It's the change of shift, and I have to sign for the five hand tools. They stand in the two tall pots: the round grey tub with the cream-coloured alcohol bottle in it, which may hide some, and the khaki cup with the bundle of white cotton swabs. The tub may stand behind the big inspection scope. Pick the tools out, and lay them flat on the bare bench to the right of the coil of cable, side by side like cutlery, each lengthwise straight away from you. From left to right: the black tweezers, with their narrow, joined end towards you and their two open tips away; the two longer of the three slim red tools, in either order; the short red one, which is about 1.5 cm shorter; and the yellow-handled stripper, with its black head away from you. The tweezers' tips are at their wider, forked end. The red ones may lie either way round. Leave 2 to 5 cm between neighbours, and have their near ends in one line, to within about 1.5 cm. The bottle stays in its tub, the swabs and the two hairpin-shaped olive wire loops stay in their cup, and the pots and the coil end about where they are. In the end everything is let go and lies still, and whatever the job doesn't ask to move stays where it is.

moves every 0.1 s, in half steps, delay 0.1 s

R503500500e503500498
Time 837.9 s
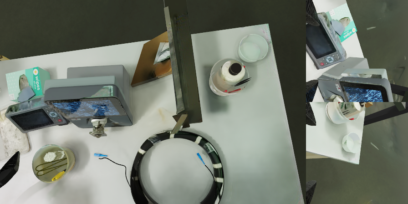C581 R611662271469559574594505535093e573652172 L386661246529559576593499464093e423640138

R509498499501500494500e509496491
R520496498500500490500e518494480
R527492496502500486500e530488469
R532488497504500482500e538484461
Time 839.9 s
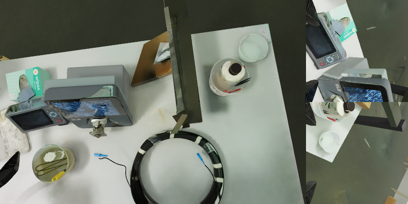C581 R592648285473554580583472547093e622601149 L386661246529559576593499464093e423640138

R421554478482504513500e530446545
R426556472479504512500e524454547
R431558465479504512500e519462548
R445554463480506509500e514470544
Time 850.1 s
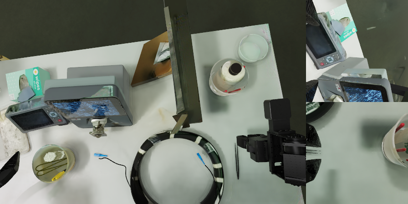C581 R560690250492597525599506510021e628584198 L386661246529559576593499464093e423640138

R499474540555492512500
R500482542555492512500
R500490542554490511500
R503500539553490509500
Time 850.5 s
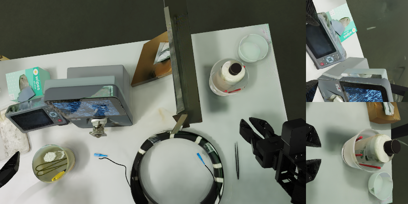C581 R559683264480574565598508521021e631586183 L386661246529559576593499464093e423640138

R500506542553490509500
R498516536550490509500
R495522535546490506500
R494524526534492503500
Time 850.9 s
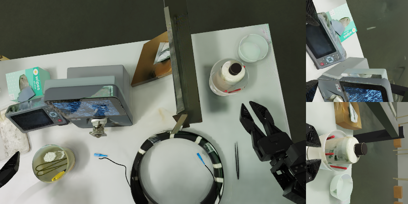C581 R559680275471538588595505529021e628593195 L386661246529559576593499464093e423640138

R496518522526494502500
R499510513513498501500
R502508503
hold
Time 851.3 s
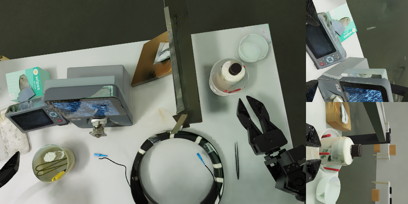C581 R558682279467524591594502533021e622603205 L386661246529559576593499464093e423640138

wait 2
R496504518
R490508531
R487506534
R489506530
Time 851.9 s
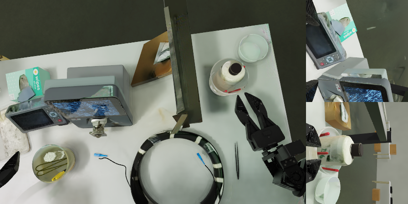C581 R557683282468525591594502533021e621604207 L386661246529559576593499464093e423640138

R492504523
R494502519
R498502511501500502480
R499500506501500502480
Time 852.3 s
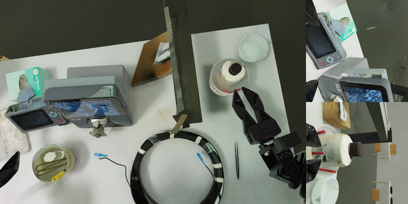C581 R555684287467524591594502533018e619606209 L386661246529559576593499464093e423640138

R498502501498500501487
hold
R500480500
R500458500
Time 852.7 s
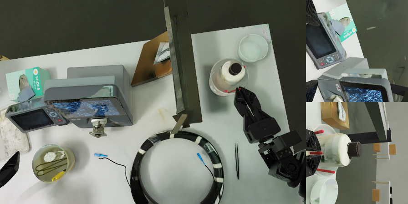C581 R555684287467524591594503533005e620605209 L386661246529559576593499464093e423640138

R503428500
R503410498
R505386497
R505370497
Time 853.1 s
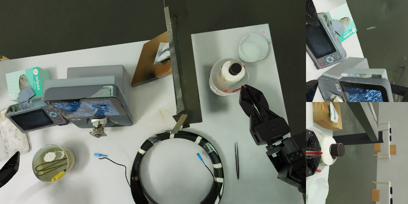C581 R556670286467526591594502533006e626595199 L386661246529559576593499464093e423640138

R508388484490502500496
R512412469476506497496
R516442450460510496496
R517468437451510493496
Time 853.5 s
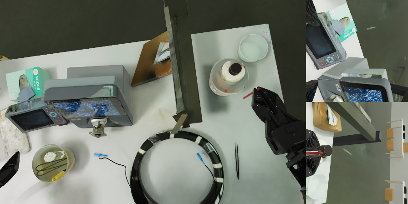C581 R559655279471542586595505530006e631585172 L386661246529559576593499464093e423640138

R516494430447508491496
R518508431447508491496
R518532436446508489496
R517548441445506488496
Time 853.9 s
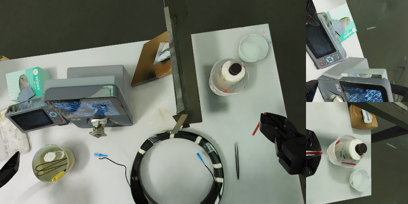C581 R563659262480577561598510520006e630583164 L386661246529559576593499464093e423640138

R517566444443506489496
R515576448443508489496
R510590449439508489496
R507596451439508489496
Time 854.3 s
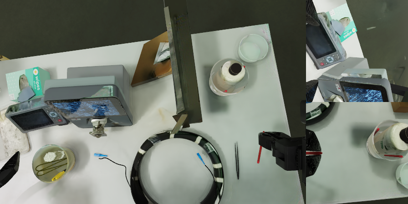C581 R566673249490597524599508510005e631582184 L386661246529559576593499464093e423640138

R510602459438508488496
R508606460436508489496
R509598471448508488496
R508590477458506488496
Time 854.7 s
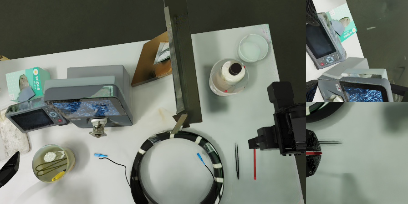C581 R567693241497598480600503501006e623586211 L386661246529559576593499464093e423640138

R504572485477504495496
R504560495493502497496
R502540496
R498526497
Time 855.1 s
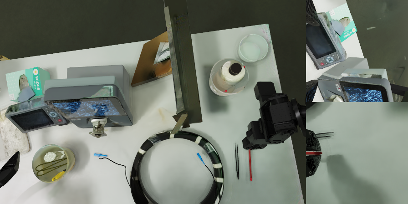C581 R568707239500594466600499499006e615593223 L386661246529559576593499464093e423640138

R499512498
R499504498
hold
hold
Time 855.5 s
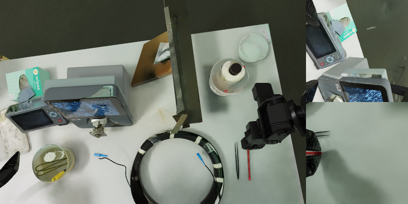C581 R568710239501594466600499499006e614594224 L386661246529559576593499464093e423640138

hold
R499500498500500503516
R499500498498500501516
R502500499500500500513
R500500500500500500505
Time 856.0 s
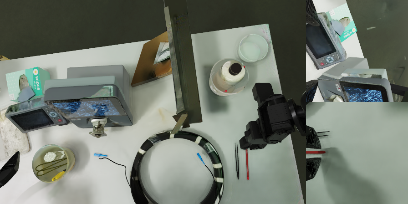C581 R568710238500594466600500499017e614594224 L386661246529559576593499464093e423640138

hold
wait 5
R500476500
R500452500
R495436511517494503500
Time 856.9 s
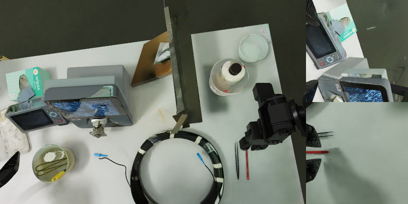C581 R568707238500594465600499499020e615593222 L386661246529559576593499464093e423640138

R490432517532490507500
R481436525547484511500
R478442538557482511500
R470448541556480514500
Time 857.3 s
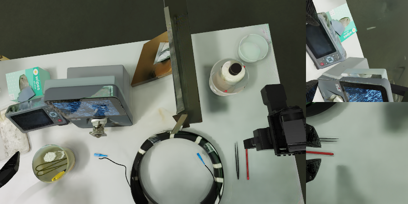C581 R566695243498600491600503508020e624586210 L386661246529559576593499464093e423640138

R470452548559480514500
R470460551558480513500
R469466549555480512500
R469474549555482512500
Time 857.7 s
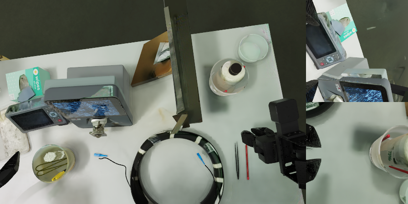C581 R560685255487593534597504526020e630584192 L386661246529559576593499464093e423640138

R472482547555482512500
R470492544552480512500
R471500542552482512500
R474508543550482511500
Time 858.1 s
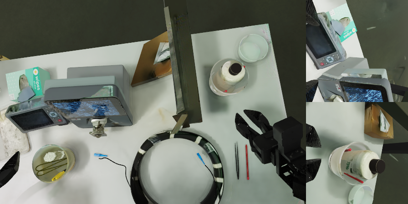C581 R554679269472568568592498540020e631586185 L386661246529559576593499464093e423640138

R475518537546482509500
R482518530535486505500
R488520518524490503500
R495510511513496501500
